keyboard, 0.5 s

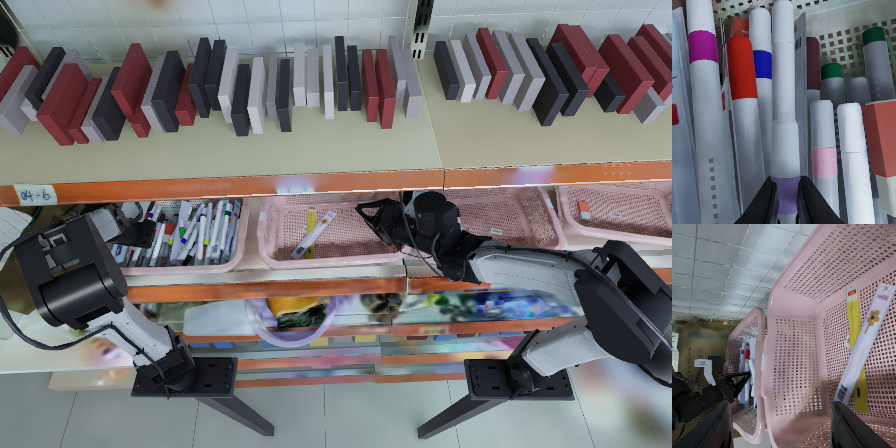R 57 698 479, -72 34 60, 41 91 -2, 46. L -492 827 516, -11 87 48, 98 19 -10, 11. Camera 867, -1 84 55, 100 1 0

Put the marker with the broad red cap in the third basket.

L> d31 r40 s15 i4 l1 x11
